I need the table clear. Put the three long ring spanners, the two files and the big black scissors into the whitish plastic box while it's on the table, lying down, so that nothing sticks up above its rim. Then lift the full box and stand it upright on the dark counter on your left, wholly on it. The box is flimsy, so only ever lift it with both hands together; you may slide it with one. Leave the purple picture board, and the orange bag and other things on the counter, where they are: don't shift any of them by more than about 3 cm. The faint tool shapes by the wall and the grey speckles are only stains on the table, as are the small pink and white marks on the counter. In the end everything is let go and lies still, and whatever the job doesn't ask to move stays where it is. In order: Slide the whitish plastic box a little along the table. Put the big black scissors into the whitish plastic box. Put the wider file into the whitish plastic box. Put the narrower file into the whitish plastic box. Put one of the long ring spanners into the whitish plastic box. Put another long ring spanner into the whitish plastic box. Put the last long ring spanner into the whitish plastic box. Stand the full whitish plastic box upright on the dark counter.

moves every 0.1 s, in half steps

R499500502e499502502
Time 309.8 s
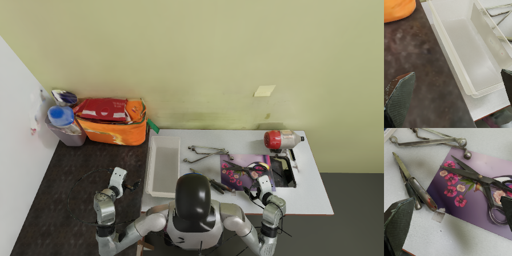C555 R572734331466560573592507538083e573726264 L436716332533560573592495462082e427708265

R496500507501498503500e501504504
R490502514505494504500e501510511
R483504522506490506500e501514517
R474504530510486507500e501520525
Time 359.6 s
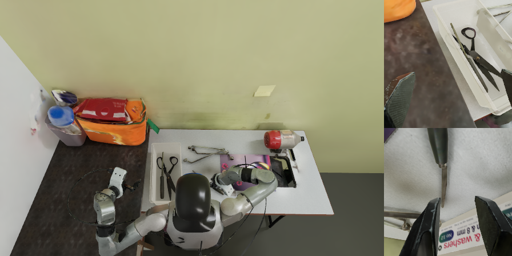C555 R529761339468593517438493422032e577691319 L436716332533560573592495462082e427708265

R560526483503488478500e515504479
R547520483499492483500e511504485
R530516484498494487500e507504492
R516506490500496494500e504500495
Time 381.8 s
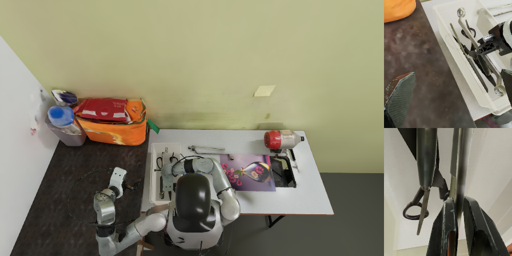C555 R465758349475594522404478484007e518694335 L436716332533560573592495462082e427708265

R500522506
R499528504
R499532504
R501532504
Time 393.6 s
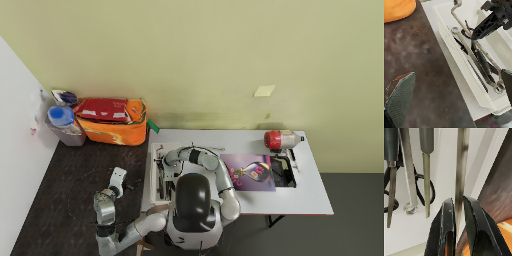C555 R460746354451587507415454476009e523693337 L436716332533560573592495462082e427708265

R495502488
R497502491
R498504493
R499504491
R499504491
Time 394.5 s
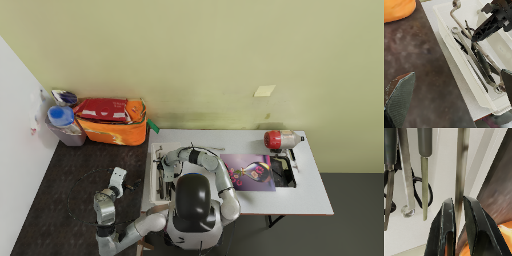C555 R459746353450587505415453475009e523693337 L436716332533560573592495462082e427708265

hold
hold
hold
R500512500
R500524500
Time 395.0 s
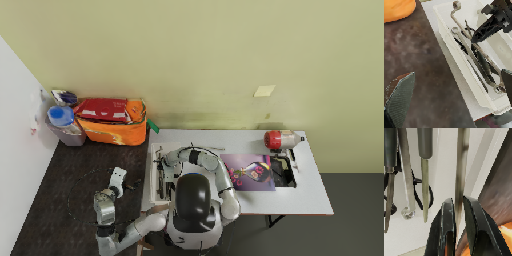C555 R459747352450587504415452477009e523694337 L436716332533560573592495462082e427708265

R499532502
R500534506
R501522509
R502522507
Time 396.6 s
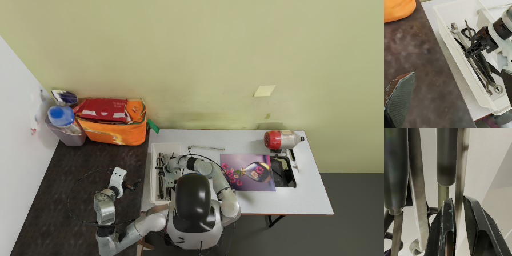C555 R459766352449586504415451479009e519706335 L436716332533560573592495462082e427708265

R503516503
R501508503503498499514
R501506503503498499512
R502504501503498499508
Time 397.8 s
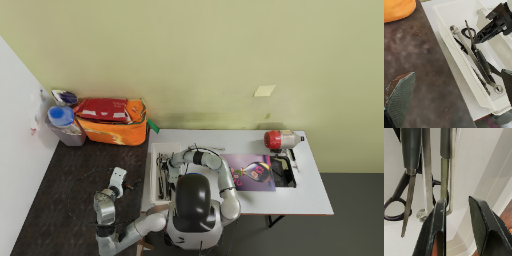C555 R466751355450587507415453478019e529694338 L436716332533560573592495462082e427708265

R573422481496496501500
R584428480496496501507
R584426480497494501507
R550452480497494503500
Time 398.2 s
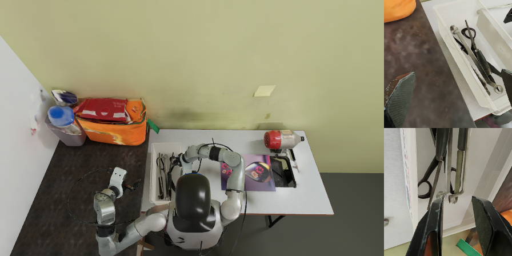C555 R482739355451587507414453479026e544685338 L436716332533560573592495462082e427708265

R514476481497492503500
R493492487497494501500
R493492496
R492492498
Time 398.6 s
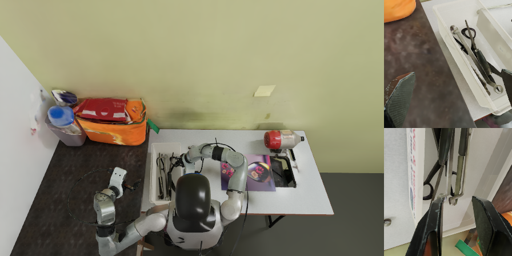C555 R484738353451587504415453477026e547684337 L436716332533560573592495462082e427708265

R494490498
R494492500
R496494501
hold
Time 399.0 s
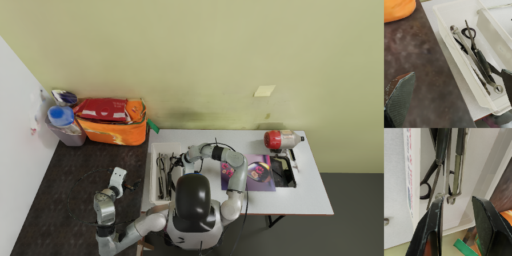C555 R483737353450587505415452477026e546684337 L436716332533560573592495462082e427708265

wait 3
R501500503499504502500e502502501
R500500515496512505500e506504500
R499500529494526513500e510510501
R502502549490542520500e516516501
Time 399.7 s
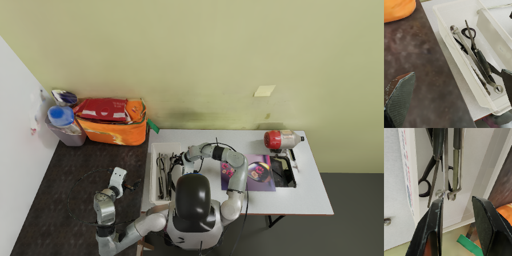C555 R482736356447584508416448486026e547685337 L436716332533560573592495462082e427708265

R510504568488556524500e523520501
R525510583486566525500e525524501
R543516599486576525500e528526498
R564522610487584523500e530528497
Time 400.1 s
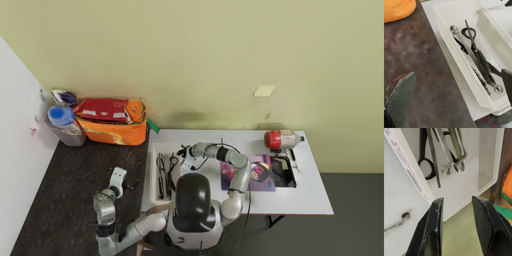C555 R487738371441577524426436524026e552689337 L436716332533560573592495462082e427708265

R590532614488590519500e531530495
R615542609489594515500e531530493
R637552597491596510500e532528491
R656560578491596501500e530528490
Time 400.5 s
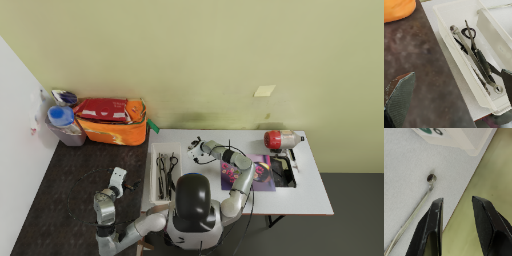C555 R507746388456575549458435563026e557694335 L436716332533560573592495462082e427708265

R667564556489592495500e529526488
R668564533490586491500e526524489
R661558514491576489500e523522488
R647552499492566485500e521518488
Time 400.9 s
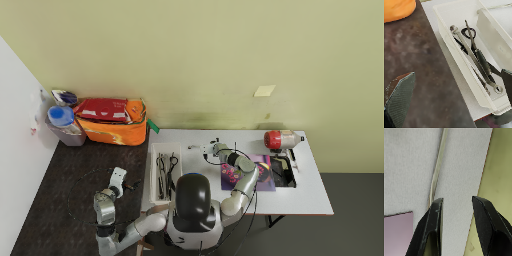C555 R534757394487580558492441580026e562699333 L436716332533560573592495462082e427708265

R628544487492554485500e518516491
R601532485494542486500e513510491
R569520488495526488500e508506494
R538510493498512493500e505504497
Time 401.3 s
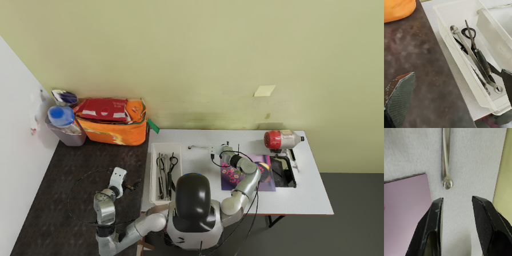C555 R549762392505583555507444583026e564700332 L436716332533560573592495462082e427708265

R520504498500504494500
R511502497
R509502499
R504502499
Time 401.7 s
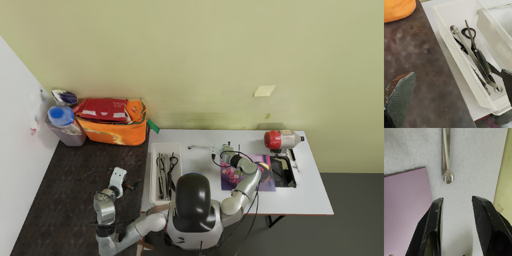C555 R550763391507583555508445583026e564700332 L436716332533560573592495462082e427708265

R504502499
R504502499
hold
hold
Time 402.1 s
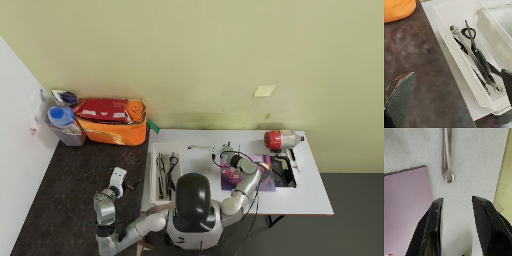C555 R551763391507583555507444583026e564701332 L436716332533560573592495462082e427708265

hold
R503512505
R503522511
R505528516
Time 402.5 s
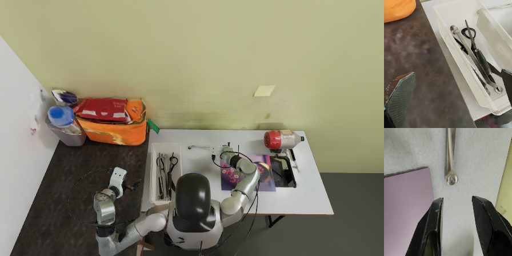C555 R551766392508583555507445583026e563702332 L436716332533560573592495462082e427708265

R504516514
R505516512
R504522514
R504528516502498501500
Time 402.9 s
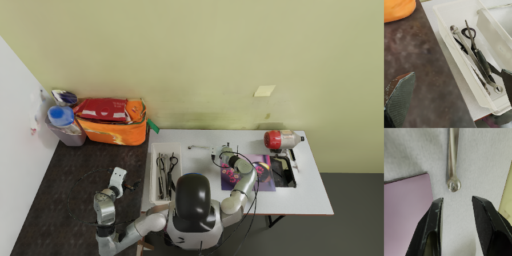C555 R551769393507583555507445583026e562705333 L436716332533560573592495462082e427708265

R507518513
R506516514
R503520518
R506526521
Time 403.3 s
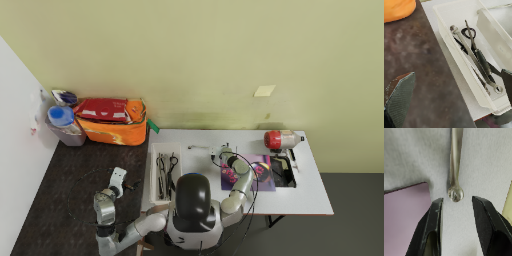C555 R551774396506583556506444583026e559710334 L436716332533560573592495462082e427708265

R510514516
R511508512
R507510511
R505512510501502498489
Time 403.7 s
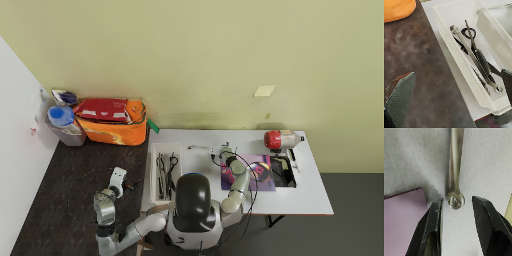C555 R551776398506582556506443582024e555713334 L436716332533560573592495462082e427708265

R507512511501502498489
R506508506499502497479
R506504502498502499483
R504508495496500499486
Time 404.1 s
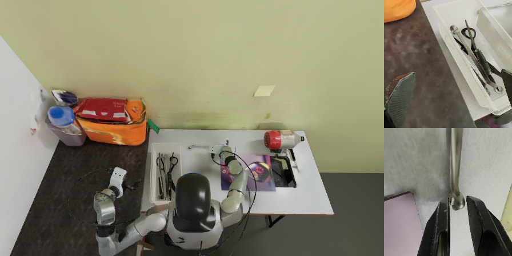C555 R551776400507581558506442581015e553714335 L436716332533560573592495462082e427708265

R502508492496500499486
R504508493496500499486
R503504482
R504498472
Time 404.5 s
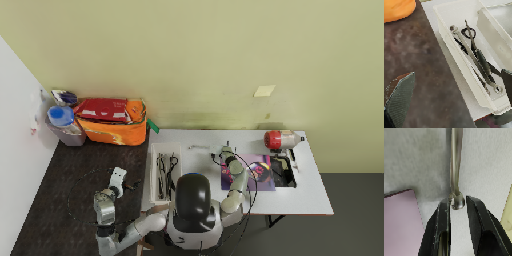C555 R552776399507582557506442581013e555713334 L436716332533560573592495462082e427708265

R498498466
R494498467497500501488
R493498469499500502489
R494500467499500502489
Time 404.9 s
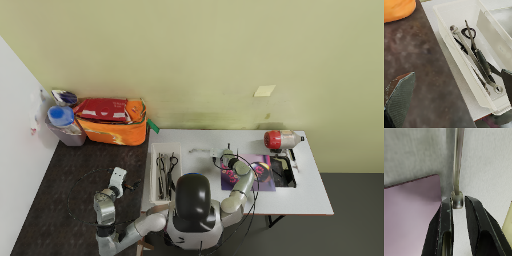C555 R553776393508582556506444582011e561710333 L436716332533560573592495462082e427708265

R494500467
R495498469
R497498470
R500500466
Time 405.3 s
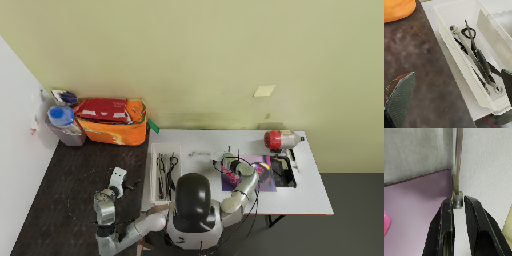C555 R553775388508582557505443582010e564708331 L436716332533560573592495462082e427708265

R499502462
R497502463
R496502465
R494502477499500504515
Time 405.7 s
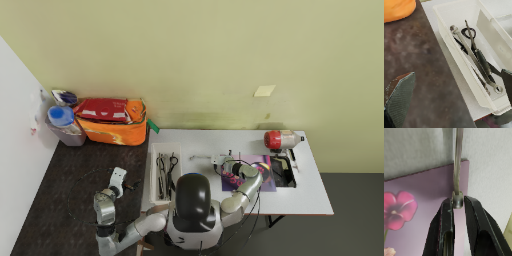C555 R554775383508582557505443582011e568707329 L436716332533560573592495462082e427708265

R495502488499500504515
R497500497499502502511
hold
hold
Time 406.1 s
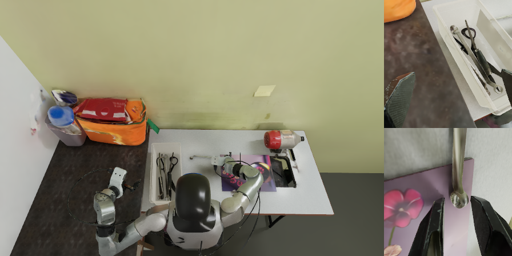C555 R554776382508582556506443582023e568707329 L436716332533560573592495462082e427708265

R496498499
R469480491495500503500
R443460480489502501500
R441464486485502500500
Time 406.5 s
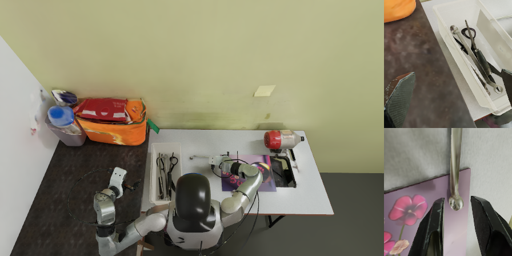C555 R548772380508585553506447585023e566705330 L436716332533560573592495462082e427708265

R454478494485504500500
R468490501485504500500
R473488506486506498500
R478488510488504498500
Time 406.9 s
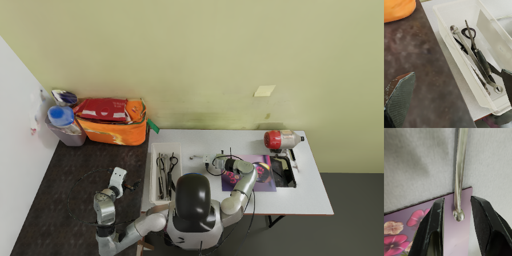C555 R541770379509590543507456590023e561703334 L436716332533560573592495462082e427708265

R478488510488504498500
R479488508490504499500
R479490508490504499500
R482490509490504499500
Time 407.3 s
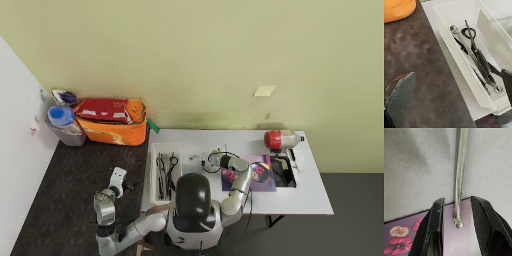C555 R536769379509593535508464593023e556702336 L436716332533560573592495462082e427708265

R484490510490504497500
R486490510492504498500
R491490510494504498500
R491490510496504499500
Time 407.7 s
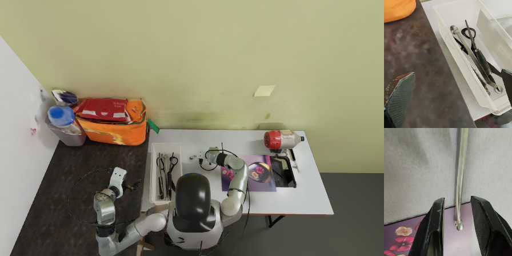C555 R534769379511595529510470595023e551702338 L436716332533560573592495462082e427708265

R489490509496502499500
R489490509
R493490510498502499500
R491490510498502499500
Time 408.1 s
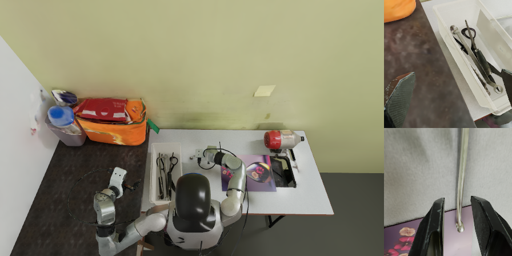C555 R532768379511596525511474596023e549701338 L436716332533560573592495462082e427708265

R490490512498500499500
R493490510498500499500
R495490511499500497500
R494490513499500497500
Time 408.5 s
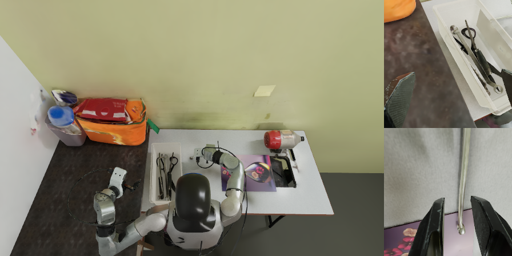C555 R530768379511597521511478597023e546701339 L436716332533560573592495462082e427708265

R494490513499500497500
R495488515
R493488515501502496500
R494488513501500496500
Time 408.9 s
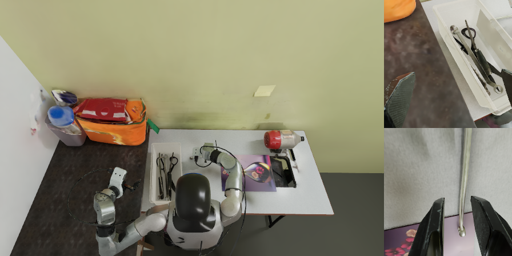C555 R527768379511598518511481597023e543701339 L436716332533560573592495462082e427708265

R496488513501500496500
R502490515
R502490515
R504490514
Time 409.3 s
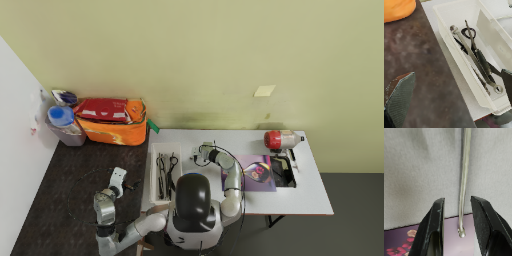C555 R527768380511598516512482598023e542702340 L436716332533560573592495462082e427708265

R505490512
R505490512
R505490512
R503494509
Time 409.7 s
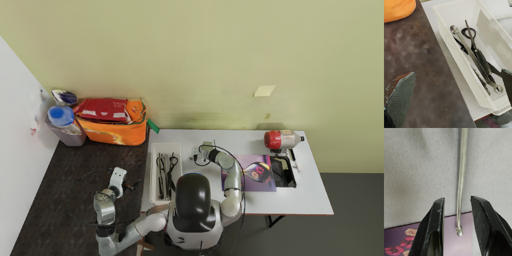C555 R527767380512598518511481598023e542701340 L436716332533560573592495462082e427708265

R502496507
R503498505
hold
hold
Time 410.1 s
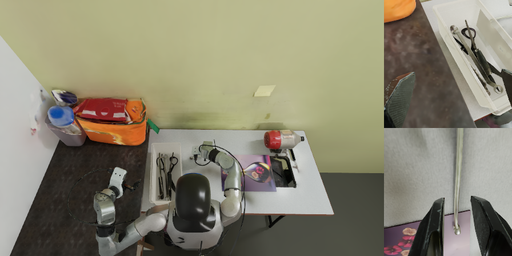C555 R527766381512597519511480597023e541701340 L436716332533560573592495462082e427708265

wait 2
R499510504504500501500
R497522510508502500500
R496532511510502501500
R498522508508502500500
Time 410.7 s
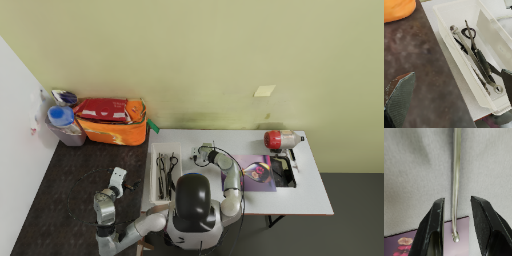C555 R527770383512596523511475596023e541704339 L436716332533560573592495462082e427708265

R502520507
R505526506
R506534508
R506524506
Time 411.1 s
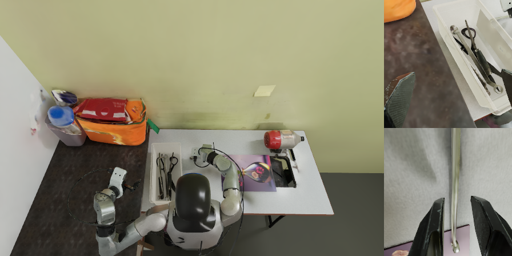C555 R527774384512596525511474596023e539708339 L436716332533560573592495462082e427708265

R508522507
R507526504
R508524502
R508514502
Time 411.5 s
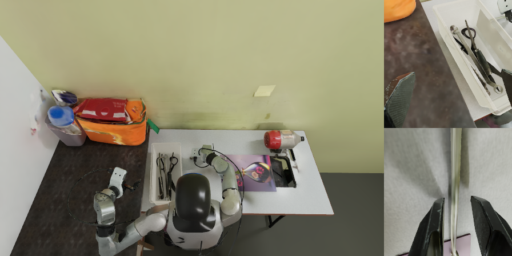C555 R527777385512596525512473596023e537711338 L436716332533560573592495462082e427708265

R506508500498500499476
R505508497498500499476
R506506495498500499490
R504506493498500499494
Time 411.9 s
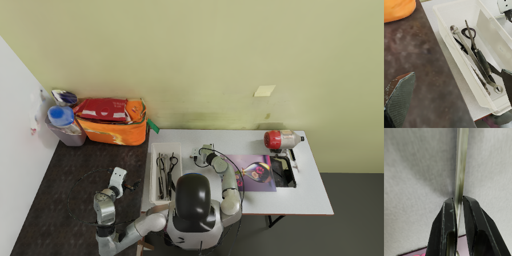C555 R527777386512596525512473596007e537711338 L436716332533560573592495462082e427708265

R504506495498500499494
R504506495496500499494
R504492495
R504478495
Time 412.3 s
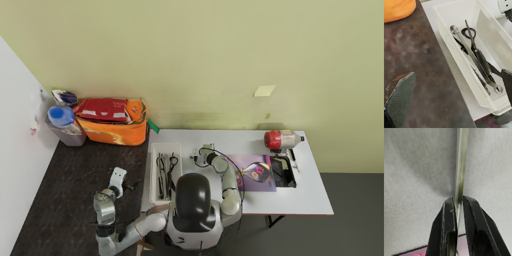C555 R528777385512596524511474596007e538709338 L436716332533560573592495462082e427708265

R500438494
R497402495
R494384494499486502494
R488386486497472503495
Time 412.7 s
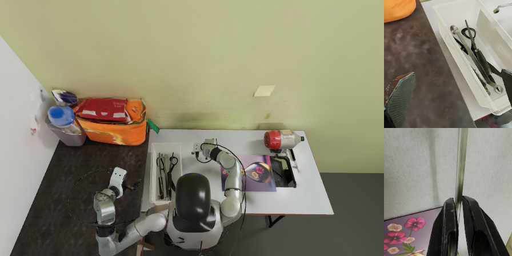C555 R529760385512596525508474596006e543698339 L436716332533560573592495462082e427708265

R488386486497462503495
R487384488497456501495
R487426494499468502495
R489468496500484500495
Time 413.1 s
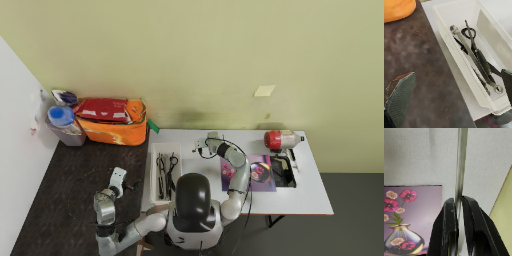C555 R529744384507596526490475596006e549686337 L436716332533560573592495462082e427708265

R490494497
R493492502
R493492502
R494490505
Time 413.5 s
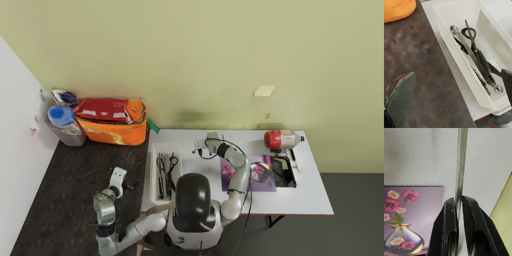C555 R529744384507597525488476596006e549686337 L436716332533560573592495462082e427708265

R494492505
R495492503
R497494503
hold
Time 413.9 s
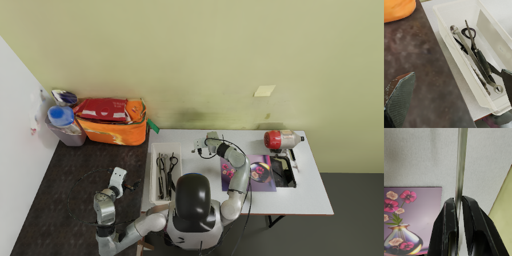C555 R528743384506596526488475596006e549685337 L436716332533560573592495462082e427708265

hold
hold
R487500500500494500495e496500501
R452500500500476500495e482502505
R405500496503452499495e460504508
